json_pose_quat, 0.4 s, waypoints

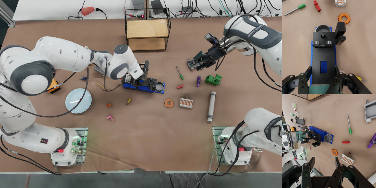R 383 -266 253, -20 60 -78, 1 -79 -61, 60. L 381 57 80, -5 -25 -97, -98 19 1, 64. Camera -57 34 1055, 33 2 -94, -1 -100 -2
{"right": {"position": [0.383, -0.266, 0.253], "rotation": [0.321, -0.941, -0.040, 0.095], "gripper": 0.060}, "left": {"position": [0.381, 0.057, 0.080], "rotation": [0.101, 0.632, -0.764, 0.078], "gripper": 0.064}}

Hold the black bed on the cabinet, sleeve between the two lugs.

{"left": {"position": [0.384, 0.051, 0.060], "rotation": [0.098, 0.634, -0.763, 0.080], "gripper": 0.024}}
